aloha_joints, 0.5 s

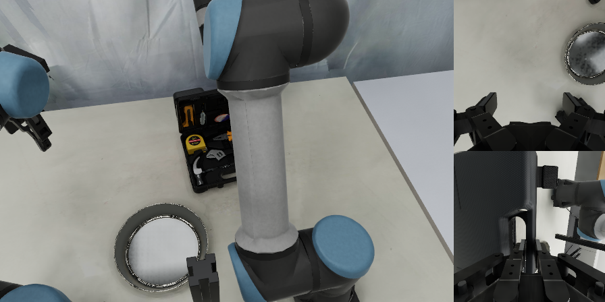R joints -182 -56 69 -53 -93 87, 500 -170 239, -77 -3 -64, -64 -3 77, 12. L joints -205 -116 116 -88 -90 18, 328 272 336, -3 1 -100, -68 -73 1, 85. Camera -200 -3 883, 59 -15 -80, -23 -97 1
[-3.571, -2.025, 2.024, -1.543, -1.573, 0.311, 1.00, -3.169, -0.972, 1.204, -0.928, -1.624, 1.522, 0.14]

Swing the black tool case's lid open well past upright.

[-3.571, -2.025, 2.024, -1.543, -1.573, 0.311, 1.00, -3.169, -1.001, 1.243, -0.977, -1.625, 1.523, 0.32]
